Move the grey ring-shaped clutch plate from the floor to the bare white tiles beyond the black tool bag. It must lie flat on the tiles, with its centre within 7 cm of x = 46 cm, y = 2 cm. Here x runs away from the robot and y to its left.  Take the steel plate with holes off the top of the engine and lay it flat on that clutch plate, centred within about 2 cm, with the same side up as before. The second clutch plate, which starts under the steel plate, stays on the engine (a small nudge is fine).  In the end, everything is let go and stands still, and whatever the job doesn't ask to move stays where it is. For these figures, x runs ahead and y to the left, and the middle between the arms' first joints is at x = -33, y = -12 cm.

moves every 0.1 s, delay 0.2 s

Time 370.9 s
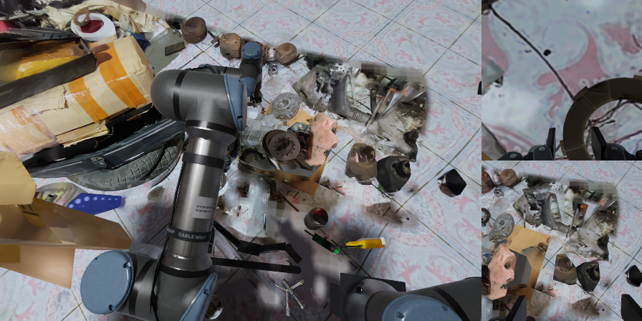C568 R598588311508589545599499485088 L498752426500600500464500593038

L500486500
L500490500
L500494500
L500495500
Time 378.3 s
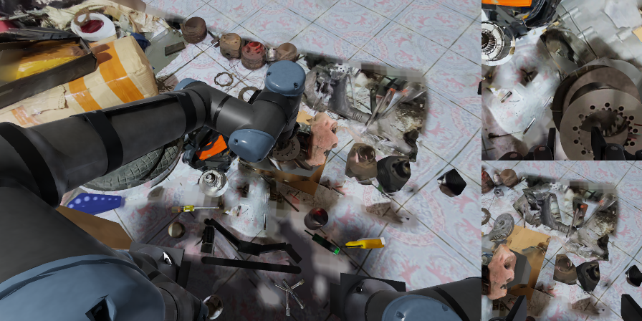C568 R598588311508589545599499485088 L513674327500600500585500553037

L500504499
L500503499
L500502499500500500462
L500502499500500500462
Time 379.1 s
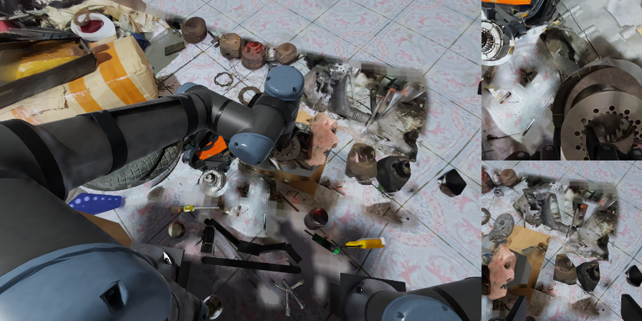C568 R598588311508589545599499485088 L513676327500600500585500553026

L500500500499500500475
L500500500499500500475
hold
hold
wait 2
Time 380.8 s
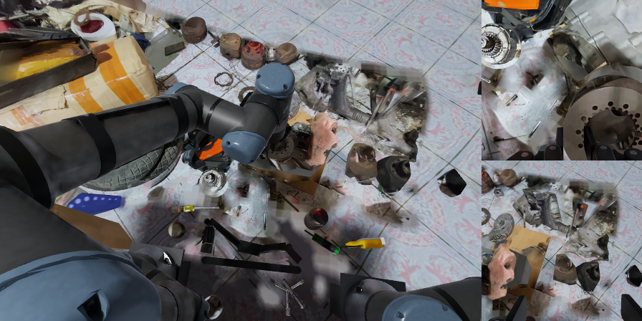C568 R598588311508589545599499485088 L508675327499600500585501553023

L487495503
L488496503
L491496503
L492492504
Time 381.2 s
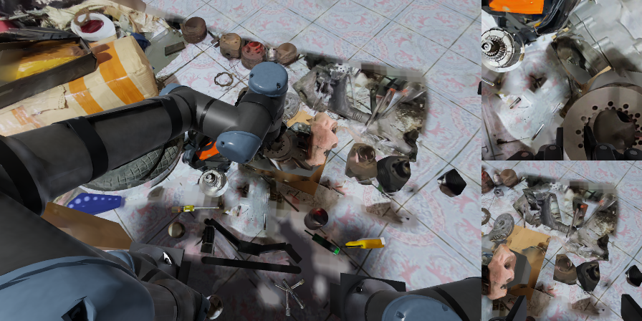C568 R598588311508589545599499485088 L504675328499600500585501553023

L491487505
L491482506
L492482506
L494485505
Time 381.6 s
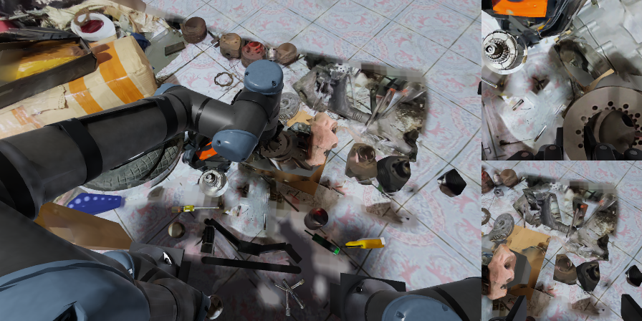C568 R598588311508589545599499485088 L502673328499600500585501553023

L496490504
L498493503
L499495502
L500496502
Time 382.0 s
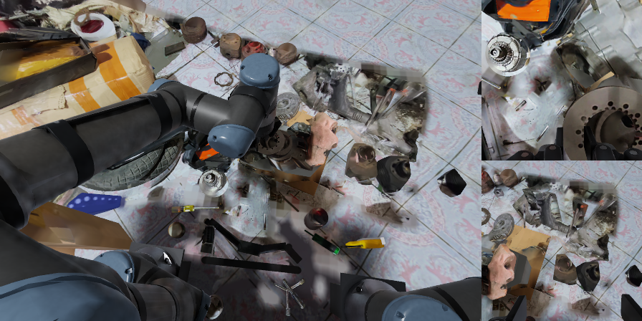C568 R598588311508589545599499485088 L501671329499600500585501553023

L500496502
L500497502
L500498502
hold
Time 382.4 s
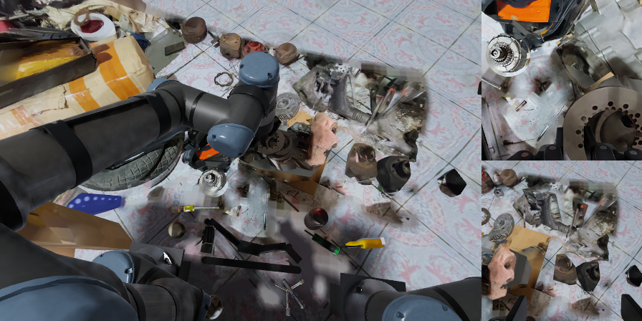C568 R598588311508589545599499485088 L500670330499600500585501553023

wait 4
L496500521501493500490
L484501570504479502490
L468503616508465503490
L469504606507468503490
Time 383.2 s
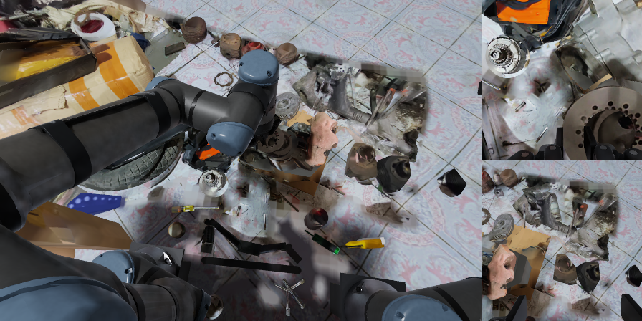C568 R598588311508589545599499485088 L500669332500600501584500554023

L466505603507468503490
L475505570505478502490
L483504544503486501490
L490503524502492501490
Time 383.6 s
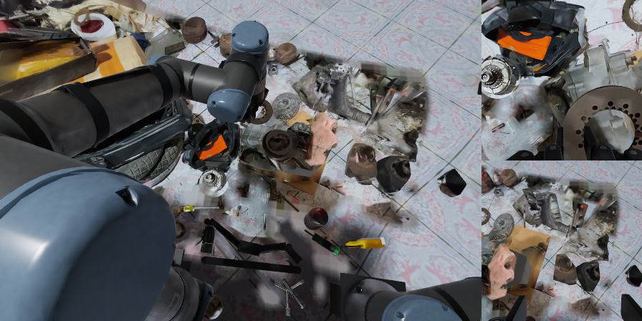C568 R598588311508589545599499485088 L494670356496600506568498574023

L495502512501496501490
L498502505
L499501503
hold
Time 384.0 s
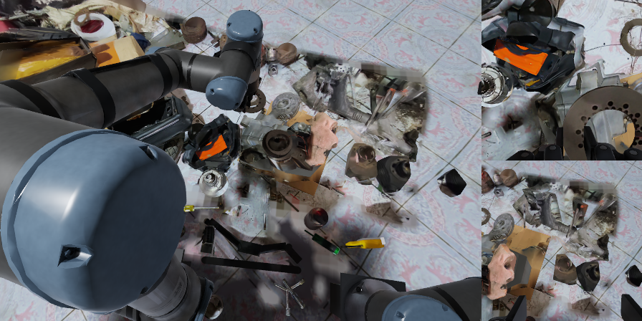C568 R598588311508589545599499485088 L490670364495600508561497579023

hold
hold
hold
hold
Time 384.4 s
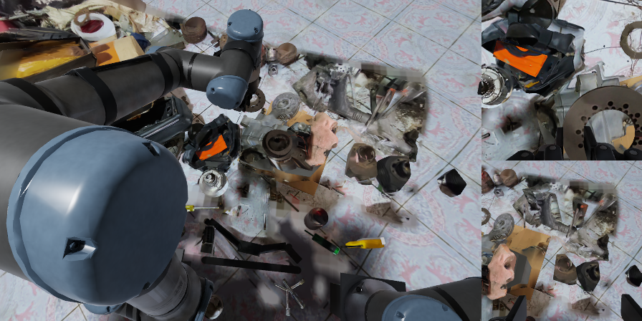C568 R598588311508589545599499485088 L490670365494600508560497580023

L501502503500499499490
L504508516499495499490
L508518535499488498490
L512530558499480497490
L516546578499472497490
L518563595499466496490
L518582606499460496490
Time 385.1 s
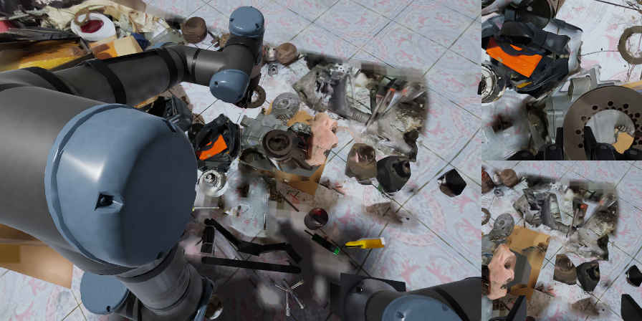C568 R598588311508589545599499485088 L492674372495600507553497585023

L513569584499468497490
L511582585499465497490
L509594584498463497490
L506577565499471497490
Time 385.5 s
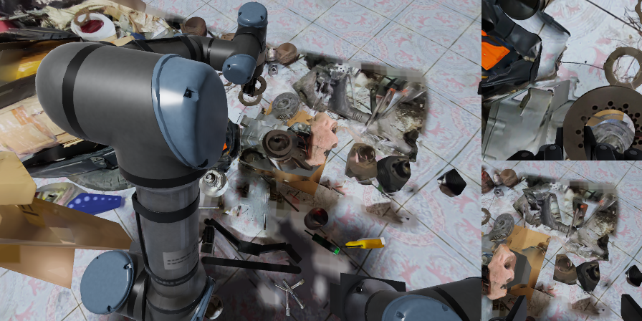C568 R598588311508589545599499485088 L496690395496600504526497596023

L504591566499468497490
L502599561498467497490
L500608559498465497490
L499608552498466497490
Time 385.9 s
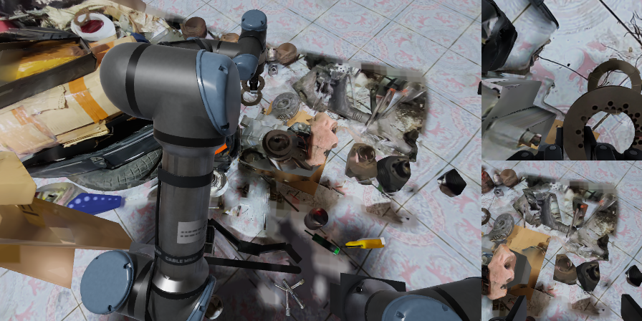C568 R598588311508589545599499485088 L498710412498600502500498600023

L497597541498470498490
L497576529499477498490
L498550518499485499490
L499530510500491499490
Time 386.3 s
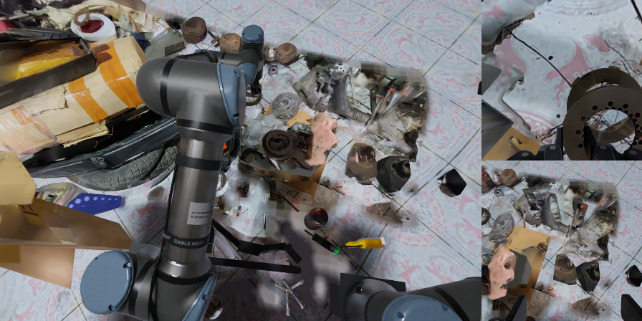C568 R598588311508589545599499485088 L498735425499600500472499596023

L499515505500496500490
L500508502
L500504501
hold
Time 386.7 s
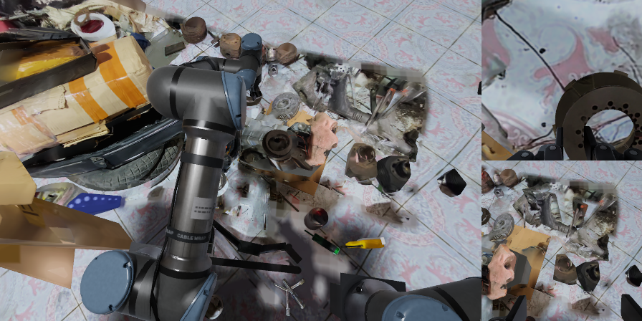C568 R598588311508589545599499485088 L497744428500600500463500593023

hold
hold
hold
hold
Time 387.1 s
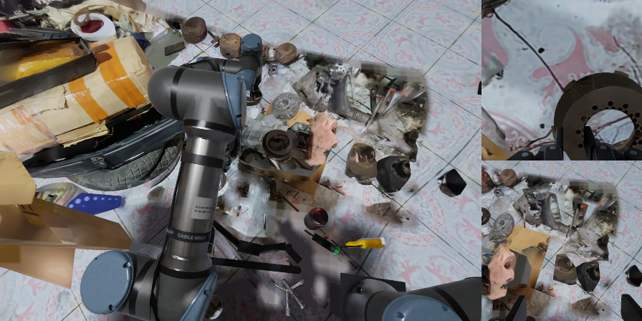C568 R598588311508589545599499485088 L497745429500600500463500593023

hold
L500504500
L500508500
L500511500
L500513500
L500511500
L500511500
L500510500
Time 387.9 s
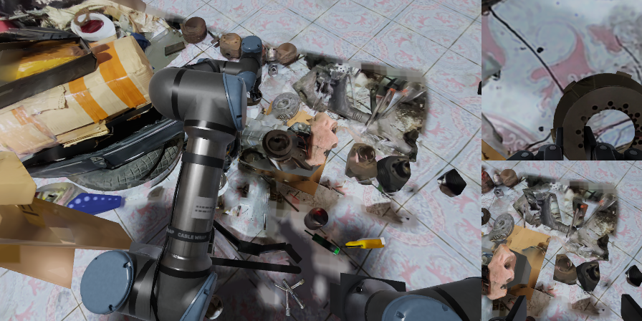C568 R598588311508589545599499485088 L497747429500600500463500593023

L500509501
L500507501
L500505500
L500503500500500500514
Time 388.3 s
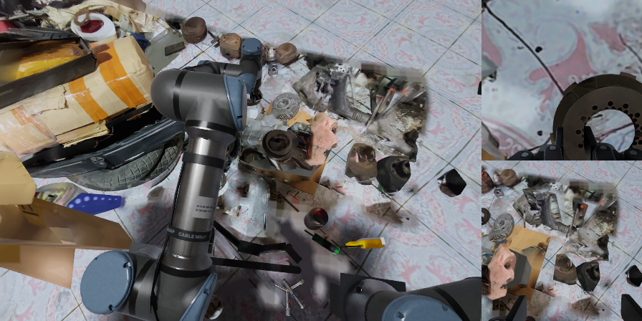C568 R598588311508589545599499485088 L497750429500600500463500593023

L500501500500500500509
L500500500500500500515
L500500500500500500515
L500499500500500500514
